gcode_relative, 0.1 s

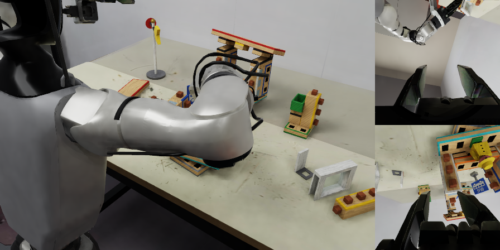R 268 -183 154, 62 11 -77, -1 99 13, 44. L 231 46 372, -4 -97 -26, 97 3 -25, 49. Camera -253 -467 541, 67 49 -55, 59 -81 0

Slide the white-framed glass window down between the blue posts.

T1 G91 G1 X3.9 Y-9.4 Z9.9 A6.3 B-1.0 C-6.8 S44.5
T2 G91 G1 X0.0 Y0.0 Z0.0 A0.0 B0.0 C0.0 S49.8
